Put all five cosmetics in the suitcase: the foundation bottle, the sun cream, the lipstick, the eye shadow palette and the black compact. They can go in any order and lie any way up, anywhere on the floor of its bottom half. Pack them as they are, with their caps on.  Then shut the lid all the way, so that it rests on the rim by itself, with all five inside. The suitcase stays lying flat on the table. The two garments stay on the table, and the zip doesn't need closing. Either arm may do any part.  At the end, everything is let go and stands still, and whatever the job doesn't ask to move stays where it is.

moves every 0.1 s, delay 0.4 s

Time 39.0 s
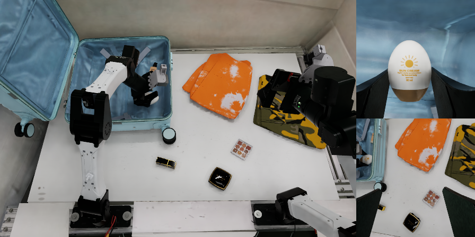C560 R563650358478544587595531509095 L466725406549587513514506401061

L498499498
L497499499
L497500499
L498500499
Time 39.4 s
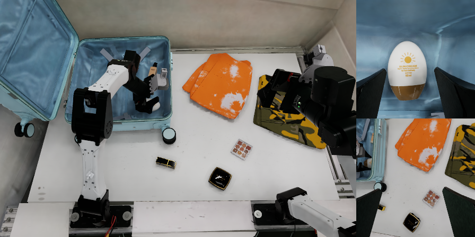C560 R563650358478544587595531509095 L468729404552585507512500401077

hold
hold
hold
hold
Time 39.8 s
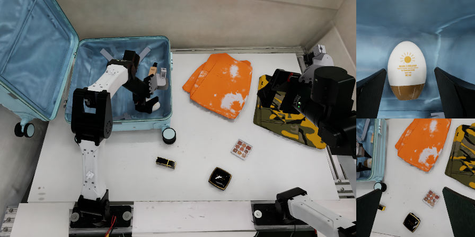C560 R563650358478544587595531509095 L467729404553585507512500401077

hold
hold
L498485501501500501500
L496472500502500501500
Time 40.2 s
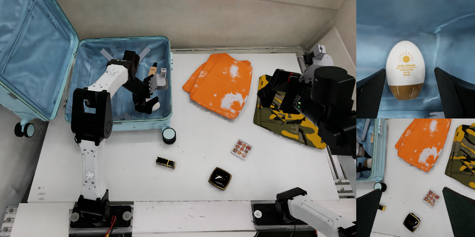C560 R563650358478544587595531509095 L467729403553585506512499401077

L495449498503501502500
L495430496505502502500
L498416488506502502500
L498431487506502502500
L501430479505502503500
L506436469504502503492
L510434461503503504492
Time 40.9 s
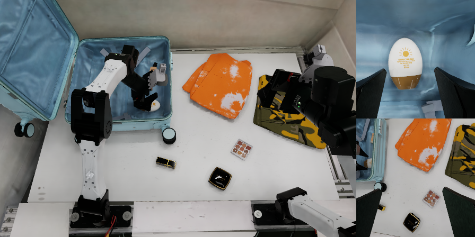C560 R563650358478544587595531509095 L467720403552585505512498401077

L515440453504504504488
L516445451504503503493
L514455452504502503495
L507473464501500503500
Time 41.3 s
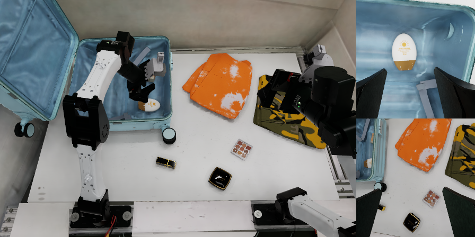C560 R563650358478544587595531509095 L467702399552585507511502401072

L505486463500500503494
L506494461499500504494
L508496452500501504495
L509489466503501502500
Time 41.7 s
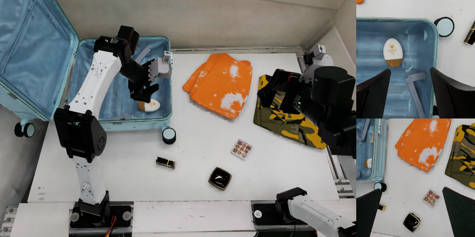C560 R563650358478544587595531509095 L472687386551585508505506400063

L508493468505501501495
L506501470505501501495
L506513462503502502500
L507507472504502501500
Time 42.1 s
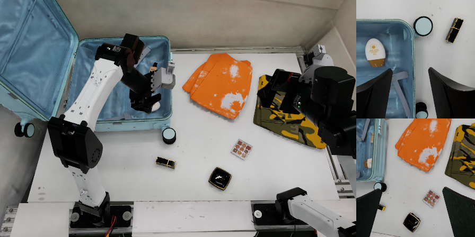C560 R563650358478544587595531509095 L474687373548587503503501400057

L508510478506502501500
L507516482506502501500
L508528475504503502500
L507520482505503501500
